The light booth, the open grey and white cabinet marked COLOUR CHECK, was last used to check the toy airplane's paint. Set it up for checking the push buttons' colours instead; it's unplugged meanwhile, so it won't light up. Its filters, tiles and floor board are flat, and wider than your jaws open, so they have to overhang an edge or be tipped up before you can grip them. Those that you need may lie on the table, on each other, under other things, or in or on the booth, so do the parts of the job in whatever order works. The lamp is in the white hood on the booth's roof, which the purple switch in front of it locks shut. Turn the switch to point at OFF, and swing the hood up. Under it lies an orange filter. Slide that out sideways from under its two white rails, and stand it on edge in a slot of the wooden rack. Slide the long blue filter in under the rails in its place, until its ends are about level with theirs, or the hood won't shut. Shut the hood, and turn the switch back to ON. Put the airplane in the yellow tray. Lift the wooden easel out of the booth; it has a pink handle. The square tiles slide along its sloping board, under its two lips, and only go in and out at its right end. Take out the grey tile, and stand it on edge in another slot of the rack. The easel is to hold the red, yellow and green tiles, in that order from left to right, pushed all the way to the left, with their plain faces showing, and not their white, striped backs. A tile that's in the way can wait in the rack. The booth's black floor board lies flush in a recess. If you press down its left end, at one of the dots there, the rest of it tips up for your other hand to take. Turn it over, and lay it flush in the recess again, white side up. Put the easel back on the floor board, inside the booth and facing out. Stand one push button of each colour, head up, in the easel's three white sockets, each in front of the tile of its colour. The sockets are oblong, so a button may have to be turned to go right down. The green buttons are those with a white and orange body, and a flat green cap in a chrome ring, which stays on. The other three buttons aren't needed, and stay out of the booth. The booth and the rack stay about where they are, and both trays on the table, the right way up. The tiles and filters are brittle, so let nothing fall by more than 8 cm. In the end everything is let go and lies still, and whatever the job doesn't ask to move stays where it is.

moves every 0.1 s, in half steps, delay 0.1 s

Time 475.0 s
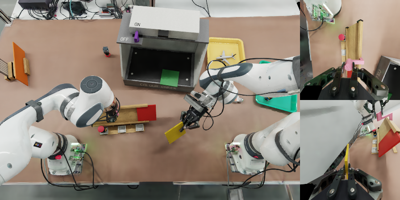C570 R537728292433540438456546577007e619596290 L452715310501600500490500600026e374605228

R478526607497548510493 L500520500
R480534609495546510493 L500520500
R482538607495544510493 L500520500
R483540603497540508493 L500520500
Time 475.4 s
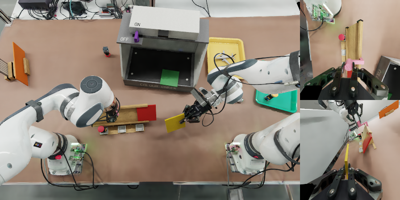C570 R539733306419539456477549584007e618597296 L452715310501600500490500600026e374605228

R478530584499530508493 L500520500
R471526576499526508493 L500520500
R461520573501524508493 L500520500
R456514570503520508493 L500520500
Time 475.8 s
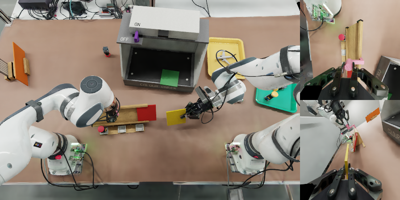C570 R540738312414538466489552585007e616599301 L452715310501600500490500600026e374605228

R448508560505514509493 L500520500
R443504551505508509493 L500520500
R440502545505506509493 L500520500
R444500537507504509493 L500520500
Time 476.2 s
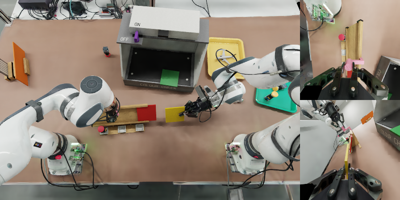C570 R538739316413538469493553585007e615600302 L452715310501600500490500600026e374605228

R443500531507502507493 L500520500
R441500527507502507493 L500520500
R437498527507500507493 L500520500
R435498526505500509493 L500520500
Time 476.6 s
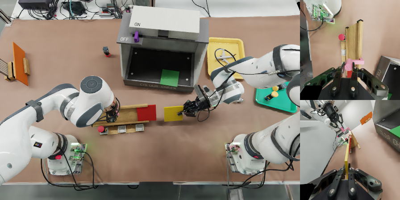C570 R536740316413538470493552585007e614601303 L452715310501600500490500600026e374605228

R439498527505500509493 L500520500
R445500527505502507493 L500520500
R451500528505502507493 L500520500
R453498528505502507493e486514521 L500520500
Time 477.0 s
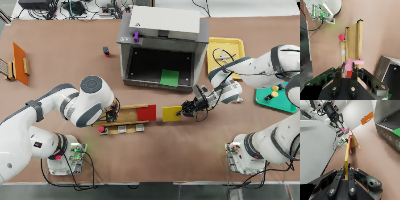C570 R534740316413538469493552585007e613601303 L452715310501600500490500600026e374605228

R455496528505502507493 L500520500
R455496530505502509493 L500520500
R463496529505502509493 L500520500
R476500524503502506493 L500520500
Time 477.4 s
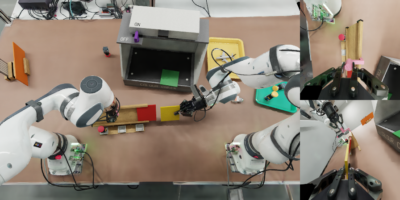C570 R530739318412537470492550586007e612602304 L452715310501600500490500600026e374605228

R489502513 L500520500
R495500506 L500520500
R500496500 L500520500
R500492496 L500520500
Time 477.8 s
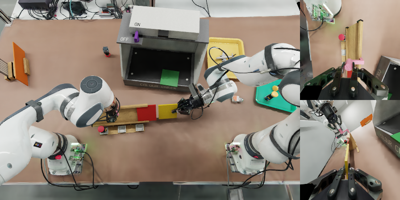C570 R529741320412537471492550586007e611603306 L452715310501600500490500600026e374605228

R500490496 L500520500
R500492496 L500520500
R502492496 L500520500
R502494496 L500520500
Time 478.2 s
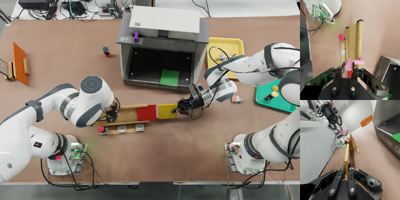C570 R528740320411535471492550586007e611603306 L452715310501600500490500600026e374605228

R504494496 L500520500
R504494498 L500520500
R504494498 L500520500
R498492500 L500520500
R492492501 L500520500
R486490503 L500520500
R482490504 L500520500
R478492504 L500520500
R474494504 L500520500
R470496503 L500520500
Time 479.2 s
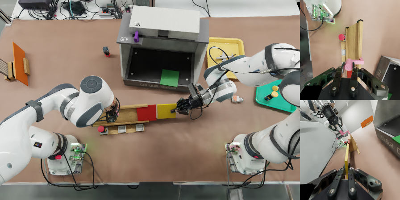C570 R526739319411535471491550586007e611603306 L452715310501600500490500600026e374605228

R468500503 L500520500
R468502501 L500520500
R466506501 L500520500
R466508501 L500520500
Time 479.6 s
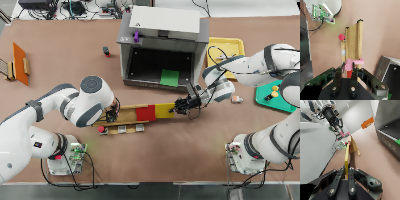C570 R523737319410533472491549587007e610603305 L452715310501600500490500600026e374605228

R464510501499500494493 L500520500
R464512501499500494493 L500520500
R464514499497500494493 L500520500
R464516499497500494493 L500520500
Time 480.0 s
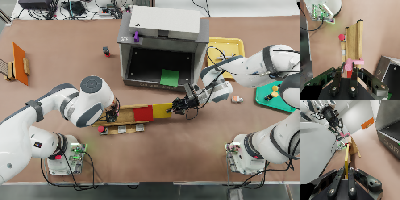C570 R520736319410533472491548587007e610603305 L452715310501600500490500600026e374605228

R464518501497498494493 L500520500
R470518501497498494493 L500520500
R476520502497500494493 L500520500
R482522502495500491493 L500520500
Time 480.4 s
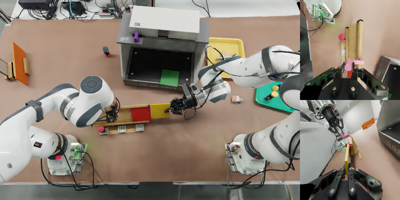C570 R517736319410533472490548587007e609603304 L452715310501600500490500600026e374605228

R486524503495500491493 L500520500
R492524501490504499493 L500520500
R496524500483508507493 L500520500
R496522500485508507493 L500520500
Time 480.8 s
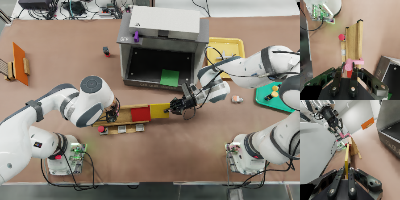C570 R517736319410533473492550586007e608604305 L452715310501600500490500600026e374605228

R504520500481510512493 L500520500
R512516503480512516493 L500520500
R514512505485512515493 L500520500
R518514506487512515493 L500520500
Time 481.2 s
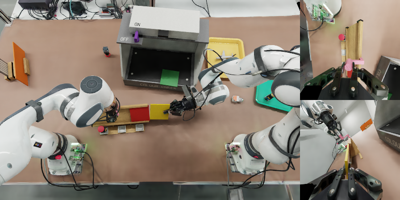C570 R517738318406524475493558581007e606607310 L452715310501600500490500600026e374605228

R518512502487512515493 L500520500
R516508501491508513493 L500520500
R514508501495506508493 L500520500
R510508503500504504493 L500520500
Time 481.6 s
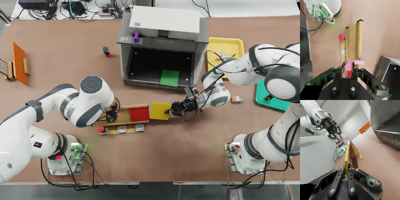C570 R518738318404518477493562578007e605609314 L452715310501600500490500600026e374605228

R508506501 L500520500
R506502499 L500520500
R506502499 L500520500
R506504499 L500520500
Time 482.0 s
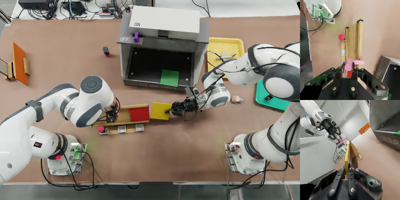C570 R518738318404518478493561579007e605610315 L452715310501600500490500600026e374605228

R506506499 L500520500
R504504500 L500520500
L500520500
L500520500
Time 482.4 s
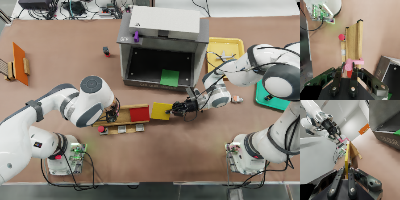C570 R519739318404517478493561579007e605610315 L452715310501600500490500600026e374605228

L500520500
L500520500
R494500499 L500520500
R490500499 L500520500
R484500501 L500520500
R480502498 L500520500
R476502498500498502493 L500520500
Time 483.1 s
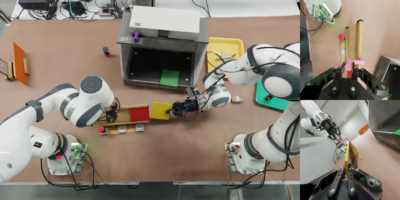C570 R519739319404517479494561579007e605611315 L452715310501600500490500600026e374605228

R472502496 L500520500
R472504498 L500520500
R470506497 L500520500
R470506497 L500520500
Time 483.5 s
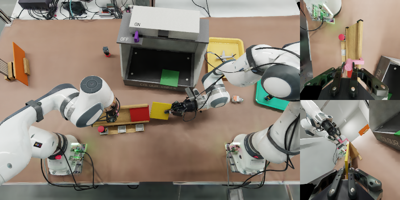C570 R517739319404516479493561579007e604611315 L452715310501600500490500600026e374605228

R470506497 L500520500
R470506497 L500520500
R468508497 L500520500
R468508497 L500520500
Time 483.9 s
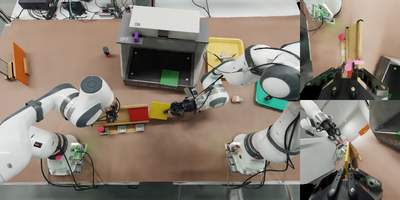C570 R516739319403516479493561579007e604611316 L452715310501600500490500600026e374605228

R468508497 L500520500
R468510493 L500520500
R469514489 L500520500
R471516483 L500520500
R472520479 L500520500
R472520475 L500520500
R472520471 L500520500
R472516471 L500520500
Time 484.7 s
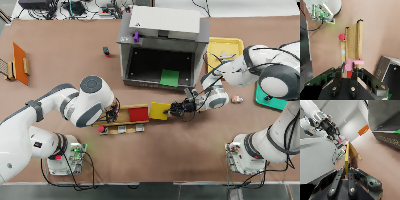C570 R516740318403516481495561579007e603612316 L452715310501600500490500600026e374605228

R472512473 L500520500
R472508475500494502493 L500520500
R472506477500494502493 L502520500
R472504477500494502493 L502520500
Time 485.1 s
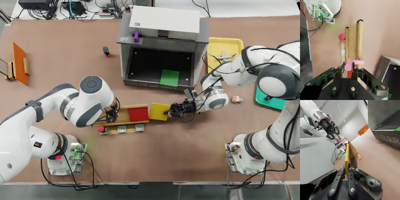C570 R516741318403516481495561579007e603613317 L452715310501600500490500600026e374605228

R472504477500494502493 L502520500
R472504477500494500493 L502520500
R472504477500494500493 L502520500
R472504477500494500493 L502520500
R472504477500494500493 L502520500
R472504477500494500493 L502520500
R472504477500494500493 L502520500
R472504477500494500493 L502520500
R482502480498494502493 L502520500
R489502483498494502493 L502520500
R497500486498494502493 L502520500
R507498489498494502493 L502520500
R515496491500494502493 L502520500
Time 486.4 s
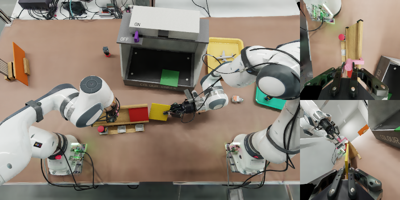C570 R516742318403516481495561579007e602613317 L452715310501600500491500600026e374605227

R522494496 L502520500
R530492499 L502520500
R538492501498496502493 L502520500
R540492506 L502520500
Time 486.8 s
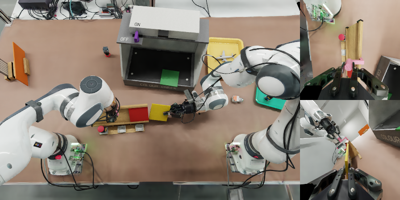C570 R517742317403516480494561579007e602613318 L452715310501600500491500600026e374605227

R538492505 L502520500
R534492501 L502520500
R530490499 L502520500
R526486498 L502520500
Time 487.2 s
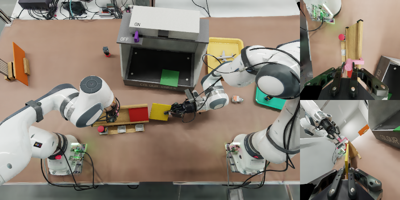C570 R518742317403515480493561579007e603614318 L452715310501600500491500600026e374605227

R520484502 L502520500
R510482503 L502520500
R502478500500496498493 L502520500
R498476500 L502520500
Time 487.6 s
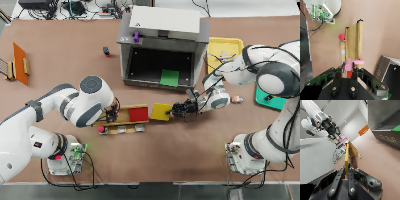C570 R519742318403515480493561579007e604613318 L452715310501600500491500600026e374605227

R498476500 L502520500
R498478500 L502520500
R500480500 L502520500
R500482498 L502520500
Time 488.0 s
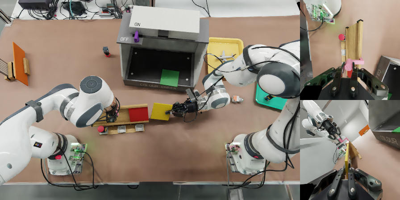C570 R519741318403515479492561579007e604613318 L452715310501600500491500600026e374605227

R500484498 L502520500
R500484498 L502520500
R500486498 L502520500
R502490498 L502520500
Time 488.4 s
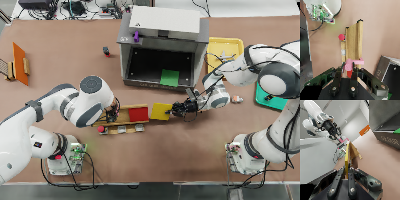C570 R519739318403515478492561579007e604612317 L452715310501600500491500600026e374605227

R502496496 L502520500
R503500494 L502520500
R503504494 L502520500
R502504496 L502520500
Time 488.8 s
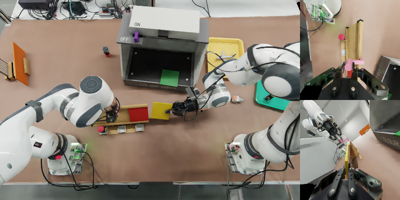C570 R519738318404516478492561579007e605611315 L452715310501600500491500600026e374605227

R500504498 L502520500
L502520500
L502520500
L502520500
L502520500
L502520500
L502520500
L502520500
L502520500
L502520500
R494502501500502502493 L502520500
R488500501 L502520500
R488500501 L502520500
R490500501 L502520500
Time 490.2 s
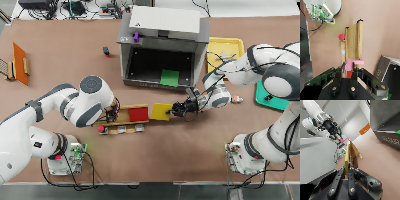C570 R519738317404516477492561579007e605610315 L452715310501600500491500600026e374605227

R490500505 L502520500
R491500507 L502520500
R491500507 L502520500
R491500507 L502520500
R491500507 L502520500
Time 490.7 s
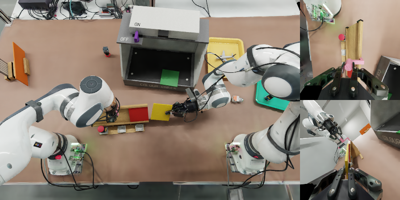C570 R519738317404516478492561578007e605610315 L452715310501600500491500600026e374605227

R493502505 L502520500
R496502504 L502520500
R498504502 L502520500
L502520500
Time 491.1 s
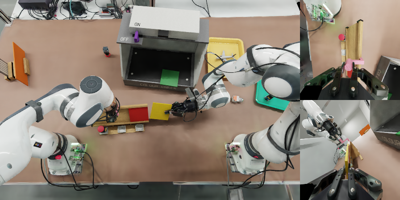C570 R518738318404516479492561579007e605611315 L452715310501600500491500600026e374605227

L502520500
L502520500
L502520500
L502520500
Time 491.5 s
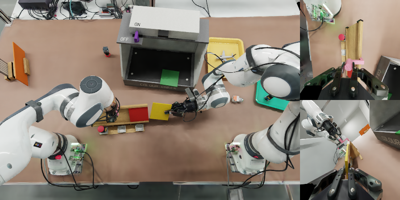C570 R518739318404515479492562578007e605611316 L452715310501600500491500600026e374605227

L502520500
L502520500
L502520500
R496498500 L502520500
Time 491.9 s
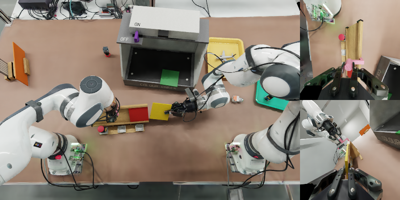C570 R517739318404515479492561579007e604611316 L452715310501600500491500600026e374605227

R492500501 L502520500
R488500501 L502520500
R486502499 L502520500
R484504499 L502520500
R484506499 L502520500
